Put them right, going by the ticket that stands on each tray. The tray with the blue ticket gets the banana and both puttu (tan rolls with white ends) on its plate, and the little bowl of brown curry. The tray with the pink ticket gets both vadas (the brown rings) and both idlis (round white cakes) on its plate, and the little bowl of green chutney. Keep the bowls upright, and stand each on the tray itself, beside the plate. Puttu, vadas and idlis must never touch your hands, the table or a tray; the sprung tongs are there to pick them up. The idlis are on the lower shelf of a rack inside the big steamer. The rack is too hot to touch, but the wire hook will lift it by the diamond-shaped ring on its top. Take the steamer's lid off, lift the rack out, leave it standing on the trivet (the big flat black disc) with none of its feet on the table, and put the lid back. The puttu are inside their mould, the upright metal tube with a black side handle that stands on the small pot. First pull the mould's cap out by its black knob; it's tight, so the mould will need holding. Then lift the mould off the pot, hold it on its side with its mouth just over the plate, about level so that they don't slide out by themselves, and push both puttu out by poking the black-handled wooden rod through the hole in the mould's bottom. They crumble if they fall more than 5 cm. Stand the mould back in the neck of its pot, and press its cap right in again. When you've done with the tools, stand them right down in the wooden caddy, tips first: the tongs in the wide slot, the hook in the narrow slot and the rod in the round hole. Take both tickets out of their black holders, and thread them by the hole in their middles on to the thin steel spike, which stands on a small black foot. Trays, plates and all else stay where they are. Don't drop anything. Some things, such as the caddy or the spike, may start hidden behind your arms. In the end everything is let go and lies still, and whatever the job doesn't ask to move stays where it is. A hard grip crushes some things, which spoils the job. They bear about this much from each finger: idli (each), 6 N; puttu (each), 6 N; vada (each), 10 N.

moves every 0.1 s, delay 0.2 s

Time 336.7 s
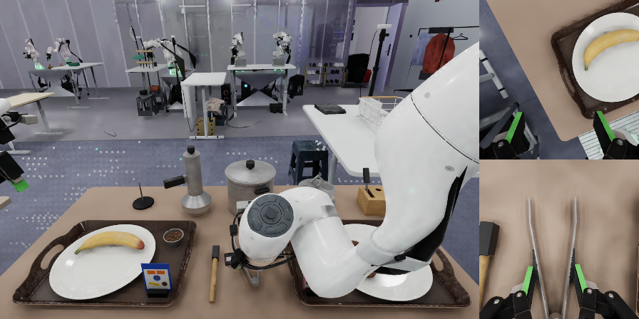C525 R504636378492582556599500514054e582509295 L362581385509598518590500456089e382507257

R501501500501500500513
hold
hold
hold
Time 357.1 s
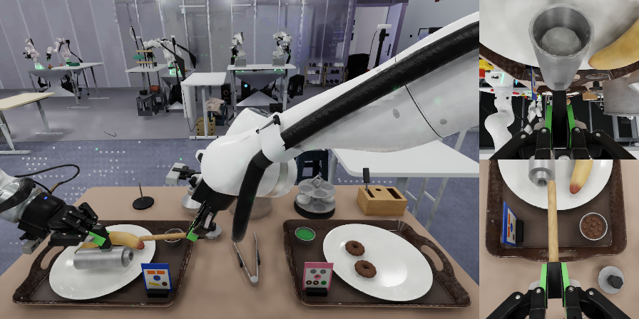C525 R468613376447585501503501600019e580512303 L415609372582557499502500600019e379504274

R498513494501500502490
R496512494
R497513494
R494507499
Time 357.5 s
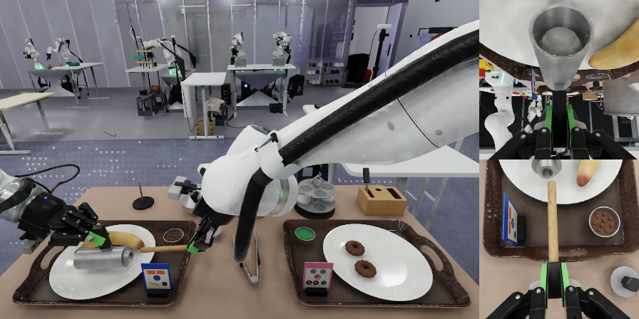C525 R467620372446584501503500600019e579513304 L415609372582557499502500600019e379504274

R490500502
R487501500
R489503500
R493501502
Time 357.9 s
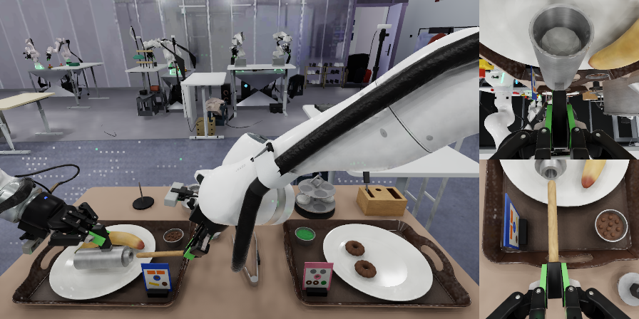C525 R464622371446584501503500600019e578514306 L415609372582557499502500600019e379504274

R493501501
R492501501
R491502501
R495501501
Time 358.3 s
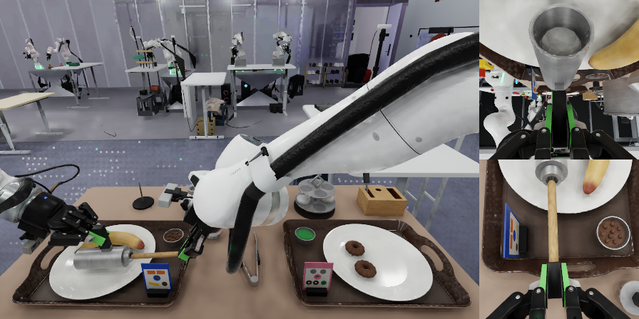C525 R461622371446584502503500600019e577515308 L415609372582557499502500600019e379504274

R496501501
R496501500
R496501500
R498501501
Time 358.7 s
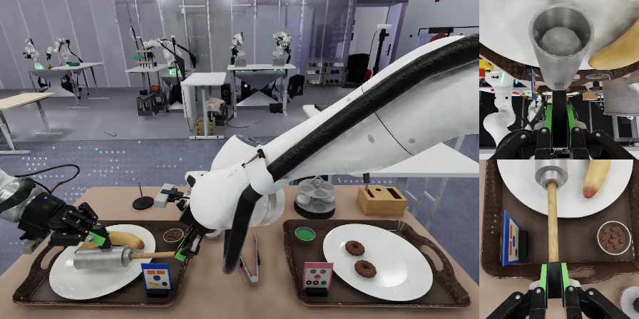C525 R459622372446584502503500600019e576516309 L415609372582557499502500600019e379504274

hold
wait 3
R498501500 L501500500
R497501500 L502500500
R495501500 L504500500
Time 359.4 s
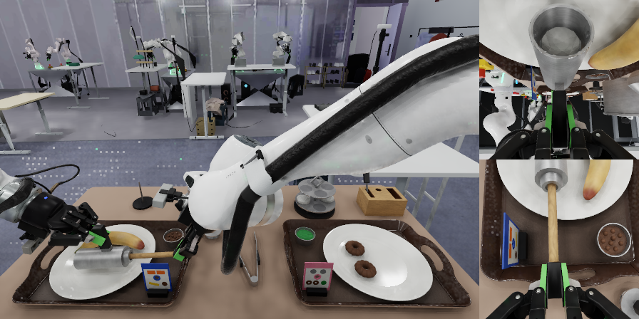C525 R459623372446584502503500600019e575516310 L415609372582557499502500600019e379504274

R493501500 L506500500
R491501500 L507500500
R490501501 L508500500
R490501501 L507499500
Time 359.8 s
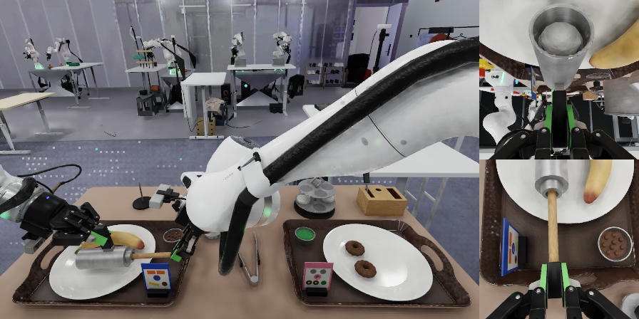C525 R456623372445584502503500600019e574517311 L417609372582557498502500600019e379504274

R489500500 L509499499
R489500499 L511498499
R492500501499500501490 L509499500
R495500501 L512499500
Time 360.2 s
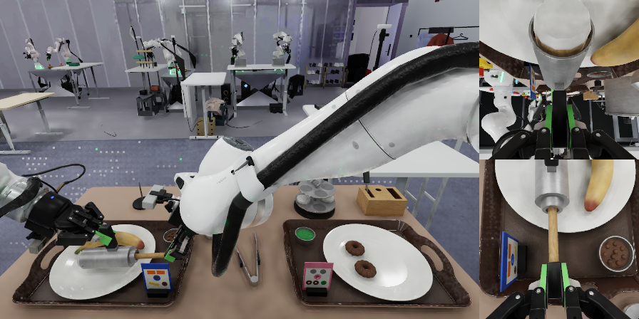C525 R452623372445584502503500600019e572519312 L420609372582557498502500600019e379504273

R497500500 L515499499
R501499499 L518499499
R503499499 L518499499
R505499499 L518499499
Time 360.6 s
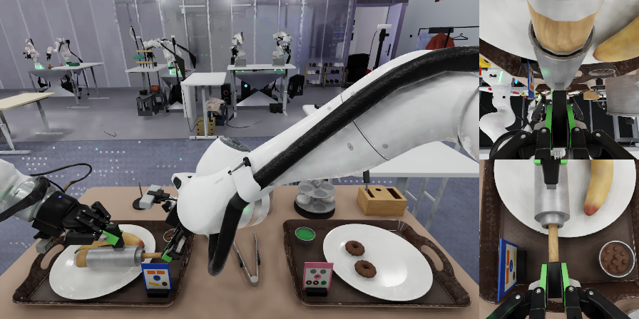C525 R451624372445583501503501600019e572519313 L425609372582557498502500600019e379504273

R504498498 L521497498
R503498498 L520498499
R504499499 L518499500
R503499499 L511500499
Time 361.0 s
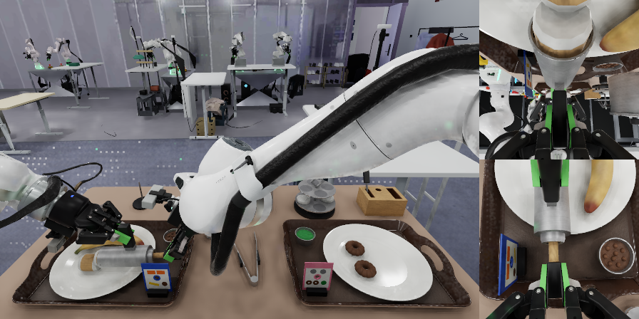C525 R453623372445583501503501600019e572519313 L432608372582557499502500600019e379504272

R503499499 L510499499
R503498499 L509499499
R504499499 L512499499
R503499499 L508500500
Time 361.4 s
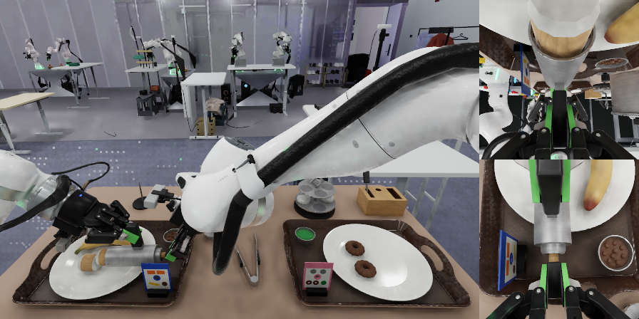C525 R454623372445583501503501600019e573519313 L437608372582557499502500600019e379504272

R503499499 L506500500
R505499499 L506500500
R506499498 L509500499
R504499498 L507500499
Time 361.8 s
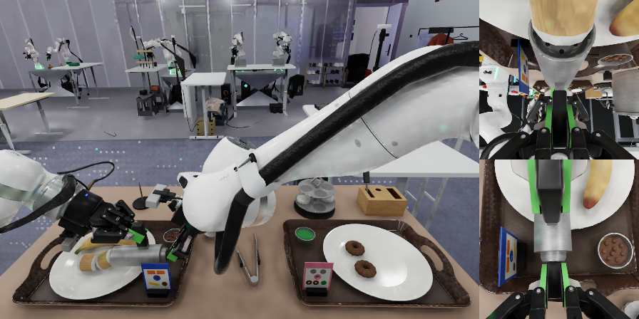C525 R455623372445583501503501600019e574518312 L440608372582557499502500600019e380504272

R503499498 L505500499
R503498499 L505499499
R502498499 L505499499
R500499498 L503500499
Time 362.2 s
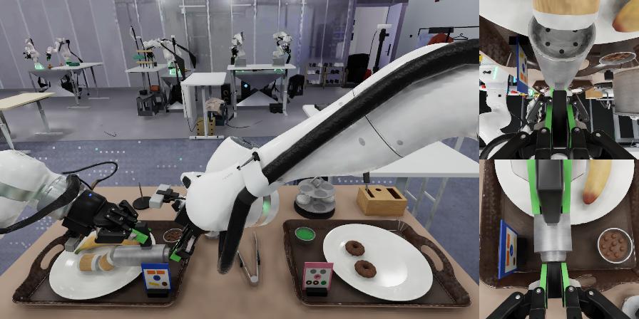C525 R457623372445583501503501600019e574517311 L441608372582557499502500600019e380504272

R499499498
R499499498
R499499499
R499499499
hold
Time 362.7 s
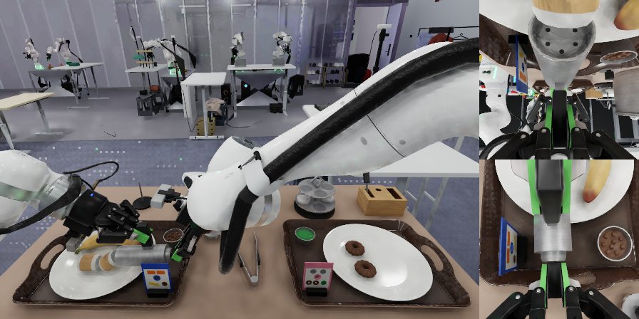C525 R457623372445583501503501600019e575517311 L442608372582557499502500600019e380504272

hold
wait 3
R505499500 L501500500
R510499499 L502500500
R524498499 L504500500
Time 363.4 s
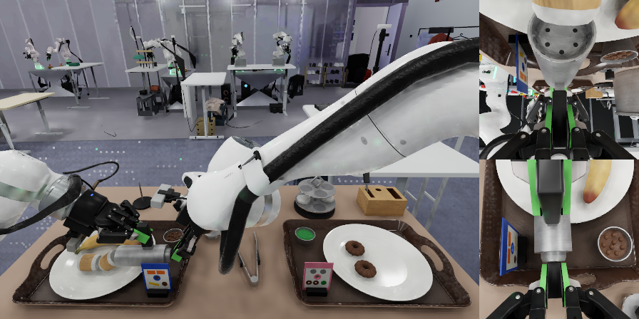C525 R458623372445583501503501600019e576516310 L442608372582557499502500600019e380504272

R536498500 L503501501
R545497500 L504501501
R546497499 L505501500
R546497498 L504501500
